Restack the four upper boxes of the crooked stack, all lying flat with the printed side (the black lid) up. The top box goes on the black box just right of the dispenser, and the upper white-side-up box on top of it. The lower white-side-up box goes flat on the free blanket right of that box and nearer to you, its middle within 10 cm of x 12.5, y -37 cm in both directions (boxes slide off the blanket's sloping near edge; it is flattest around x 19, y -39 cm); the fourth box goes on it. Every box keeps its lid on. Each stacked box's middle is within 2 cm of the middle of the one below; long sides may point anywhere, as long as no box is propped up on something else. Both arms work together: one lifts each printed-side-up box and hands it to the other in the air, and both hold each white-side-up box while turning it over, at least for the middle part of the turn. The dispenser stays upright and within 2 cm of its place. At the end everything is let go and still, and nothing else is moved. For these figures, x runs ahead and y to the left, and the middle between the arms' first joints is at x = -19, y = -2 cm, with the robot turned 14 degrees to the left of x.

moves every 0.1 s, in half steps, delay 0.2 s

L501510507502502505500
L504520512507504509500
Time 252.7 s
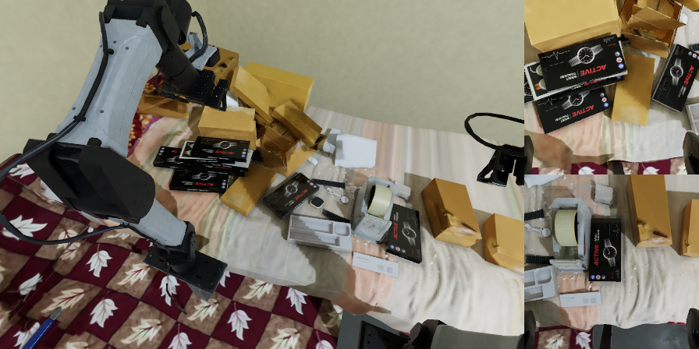C550 R614587317515588545593503463098 L466587379518587545593499464098

L507540526515506521500
L513554531522510531500
L512560529528512537500
L507562526529510540500
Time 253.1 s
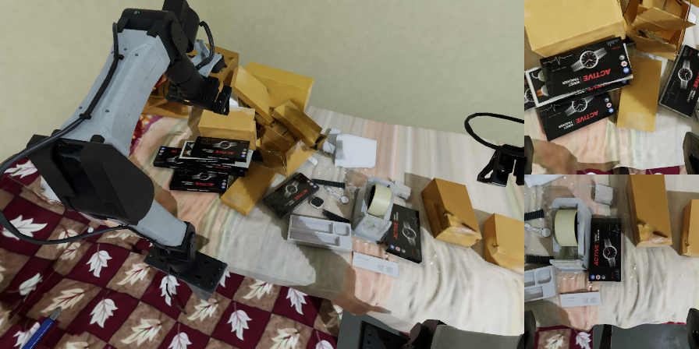C550 R614587317515588545593503463098 L468593383515587548592505462098

L498540516523506533500
L500540517523504535500
L506544524529506535500
L504536517522506531500
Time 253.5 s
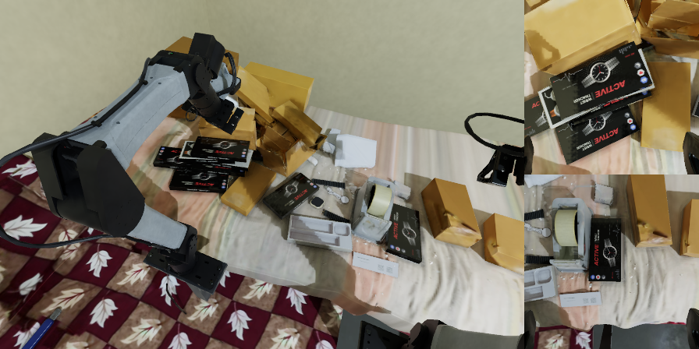C550 R614587317515588545593503463098 L471605388504582558587525458098

L499544513521506534500
L506544522528506537500
L506538511521506532500
L503544508520506536460
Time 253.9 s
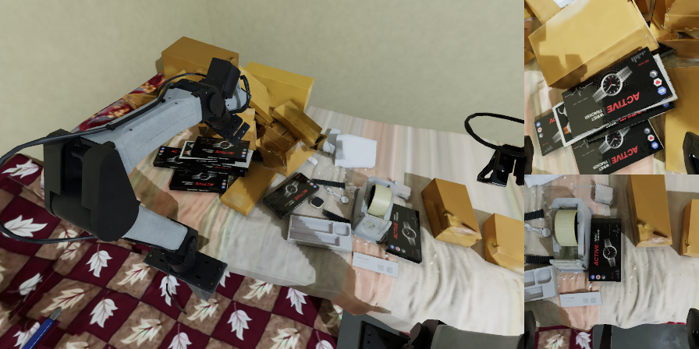C550 R614587317515588545593503463098 L473615392496573568580543458098

L509550516526506538460
L507546509518504535469
L506556502516504541487
L510552506524504542494
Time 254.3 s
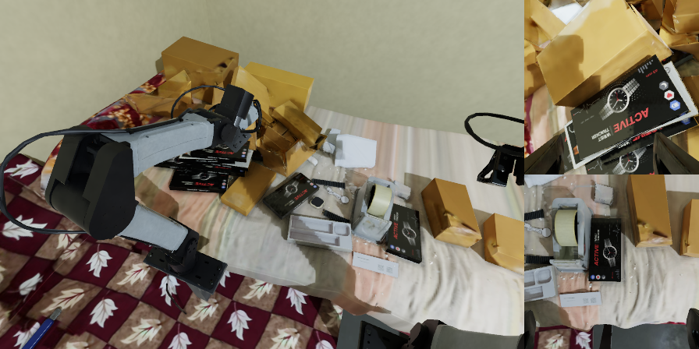C550 R614587317515588545593503463098 L476624395489563577570560461056

L517562500526506549500
L513570490523504557500
L514560482522504558500
L513554477521504560500
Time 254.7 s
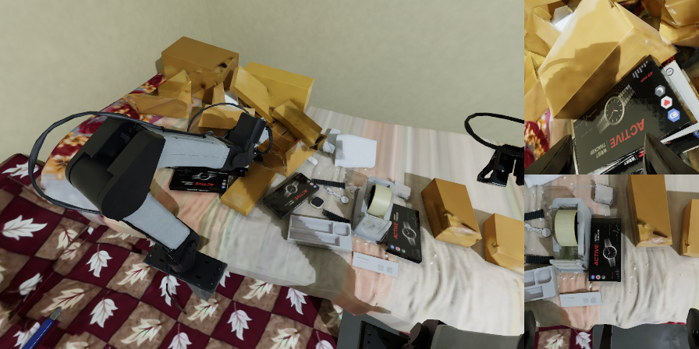C550 R614587317515588545593503463098 L481634397484548586557576468047

L515548469520502562500
L514546465518502563500
L508548464514500562500
L501546470511496558500
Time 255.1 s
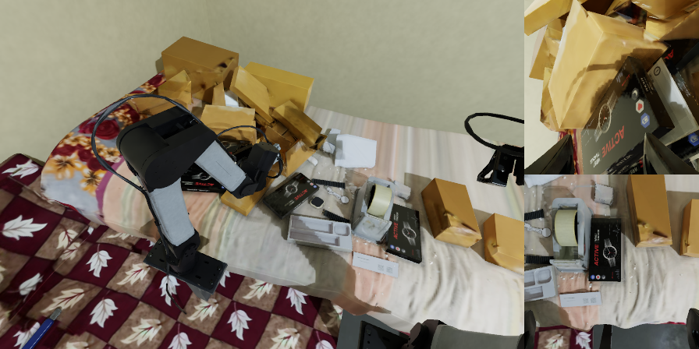C550 R614587317515588545593503463098 L487644394479531593535591478047

L496534479505494547500
L488526493500492537500
L488516504502490522500
L492518510503492514500
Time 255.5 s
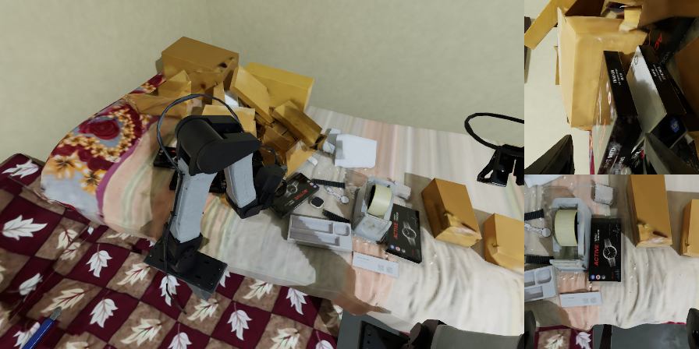C550 R614587317515588545593503463098 L488651390474519595511598483047

L495514513503492508500
L500508517504494506500
L500500515506494502500
L500500517504494500500
